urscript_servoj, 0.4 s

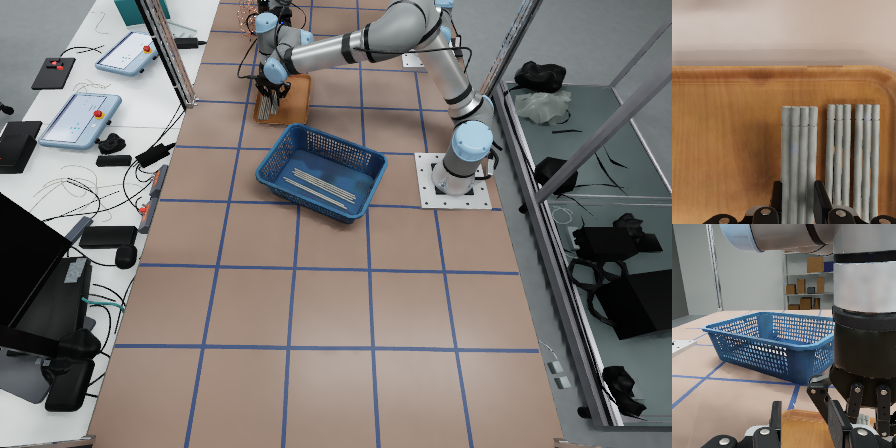R joints 81 -49 80 -55 -23 -157, 612 -81 158, -21 97 -14, 98 21 -5, 35. L joints -109 -133 -73 -64 96 -107, 667 32 44, 1 8 -100, 100 -5 0, 24. Camera 459 1128 1024, -3 -48 -87, -100 0 4
servoj([1.4084, -0.8614, 1.3995, -0.9639, -0.3973, -2.7414]) # right
rq_move(153) # right
servoj([-1.8988, -2.3252, -1.2658, -1.1171, 1.6727, -1.8601]) # left
rq_move(186) # left

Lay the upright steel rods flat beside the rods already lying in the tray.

rq_move(151) # right
servoj([-1.8952, -2.3224, -1.2763, -1.1113, 1.6647, -1.8642]) # left
rq_move(254) # left
